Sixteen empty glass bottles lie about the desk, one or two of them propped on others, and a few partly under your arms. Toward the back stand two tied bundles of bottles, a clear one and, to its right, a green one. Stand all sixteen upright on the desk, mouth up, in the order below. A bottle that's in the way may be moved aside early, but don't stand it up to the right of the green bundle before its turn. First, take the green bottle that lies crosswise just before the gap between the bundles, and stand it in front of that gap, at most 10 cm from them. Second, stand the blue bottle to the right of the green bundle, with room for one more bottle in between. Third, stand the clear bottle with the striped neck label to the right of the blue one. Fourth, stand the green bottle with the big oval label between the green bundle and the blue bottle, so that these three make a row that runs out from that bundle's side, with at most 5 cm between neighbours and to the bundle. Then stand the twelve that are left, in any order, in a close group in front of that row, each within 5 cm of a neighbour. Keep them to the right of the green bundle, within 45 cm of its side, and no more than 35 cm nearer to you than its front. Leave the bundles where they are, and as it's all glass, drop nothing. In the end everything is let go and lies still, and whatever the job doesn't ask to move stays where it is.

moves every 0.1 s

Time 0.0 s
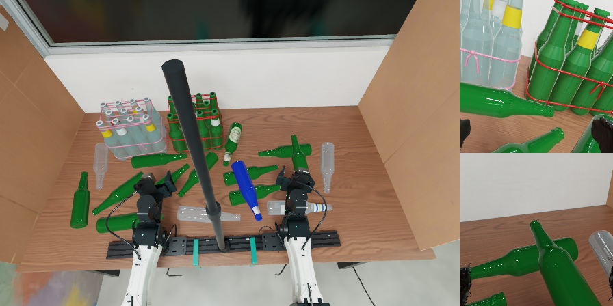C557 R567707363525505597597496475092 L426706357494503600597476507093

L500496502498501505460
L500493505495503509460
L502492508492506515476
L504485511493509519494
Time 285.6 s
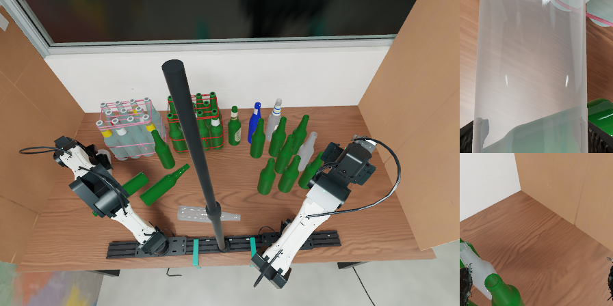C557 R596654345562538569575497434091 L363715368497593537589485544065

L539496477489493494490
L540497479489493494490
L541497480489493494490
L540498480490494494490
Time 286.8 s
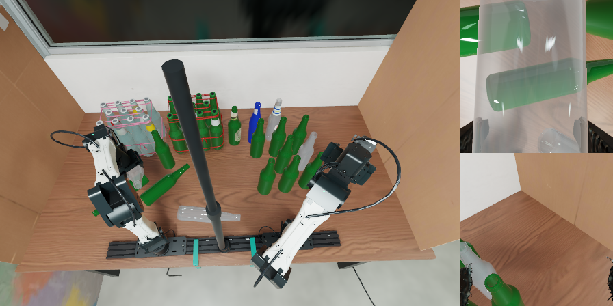C557 R596654345562538569575497434091 L404703361514598517579479557065

L542501483489494493490
L543501484489494493490
L544501484488494493490
L542502485488494493490
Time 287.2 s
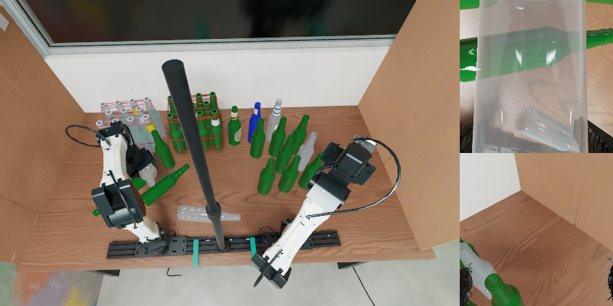C557 R596654345562538569575497434091 L418701359520597510577478560065

L542501487489494493490
L542499488489494493490
L542498489489495493490
L542497490489495493490
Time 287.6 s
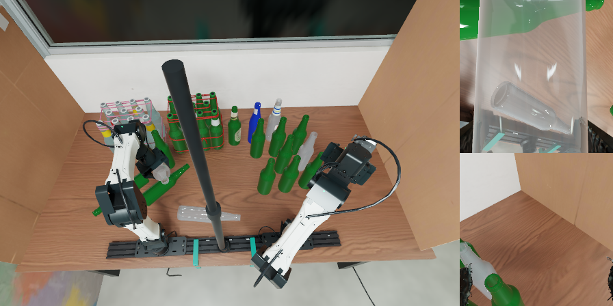C557 R596654345562538569575497434091 L432700358528596503574477564065

L542497493489495494490
L541499493489495494490
L542502493487495493490
L543505492485495493490
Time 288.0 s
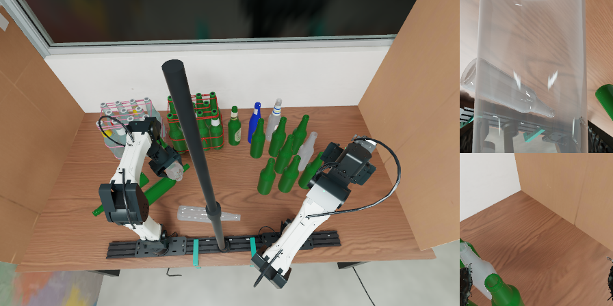C557 R596654345562538569575497434091 L446697357534594499571475566065

L542506492484495493490
L542507492484495493490
L543507493484495493490
L542507494484495493490
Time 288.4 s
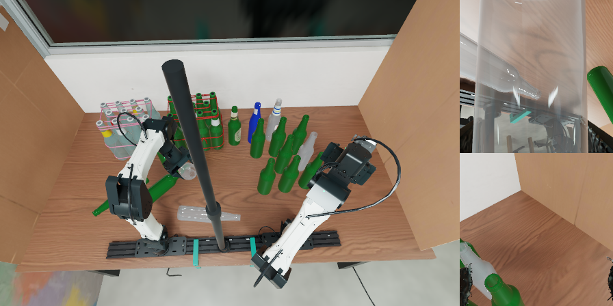C557 R596654345562538569575497434091 L458697356540591491569477569065

L543507495484496493490
L544507496484496493490
L544507496484496494490
L545507496484496493490
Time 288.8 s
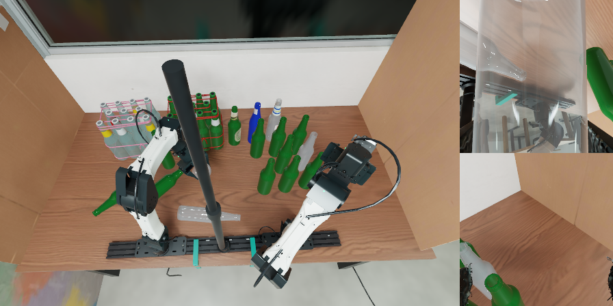C557 R596654345562538569575497434091 L472697356547586482566479572065

L545508496483496493490
L543508496483496493490
L544509495483497493490
L545509495483497493490
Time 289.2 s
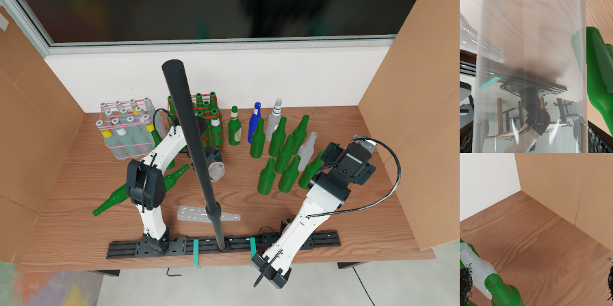C557 R596654345562538569575497434091 L487698357554580473564482575065

L545508494483497493490
L545510494482497493490
L545511494482497493490
L543512495482497493490
